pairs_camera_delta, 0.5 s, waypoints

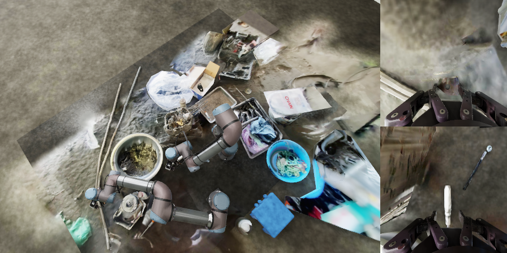R -134 286 1604, 0 34 94, 60 75 -27, 64. L -699 575 1570, -10 39 91, 54 79 -28, 61. Camera 1683, 0 -34 -94

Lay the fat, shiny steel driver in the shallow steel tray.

R: position x=+1 y=+1 z=+3 rotation rx=+0.0 ry=+0.3 rz=-0.3 grip=+1 | L: grip=-6
